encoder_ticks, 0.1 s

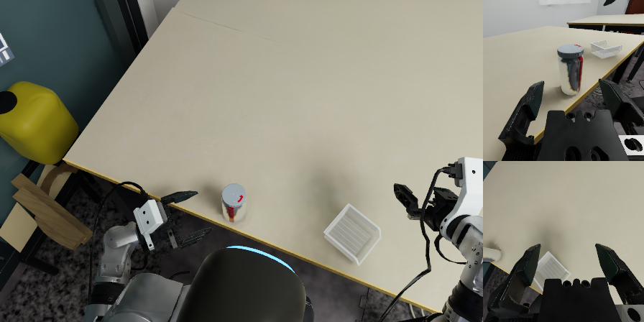R joints -45 -57 -7 6 51 81 26, 368 -217 186, 69 43 -58, 37 -90 -22, 82. L joints 28 26 22 -17 -29 -1 -64, 204 170 87, 71 -70 -8, -70 -72 0, 82. Camera -12 -2 827, 43 16 -89, 37 -93 1
1541,1396,1974,2111,2634,2971,2345,82,2363,2338,2297,1853,1716,2031,1319,82

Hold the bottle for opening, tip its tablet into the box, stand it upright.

1541,1396,1974,2111,2634,2971,2343,82,2350,2327,2279,1856,1736,2033,1335,82
